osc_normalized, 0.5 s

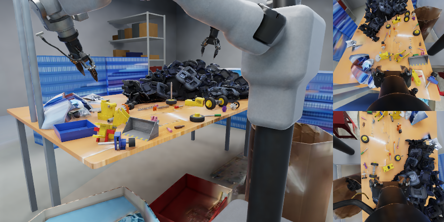R 520 -346 315, 20 10 -97, 98 -1 20, 88. L 582 422 229, 24 -49 -84, -97 -8 -23, 88. Camera -249 853 295, 67 -71 -23, -73 -68 0

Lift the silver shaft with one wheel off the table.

[0.000, 0.009, -0.001, -0.003, -0.002, 0.002, -1.00, -0.162, 0.112, 0.214, 0.447, 0.057, -0.014, -1.00]
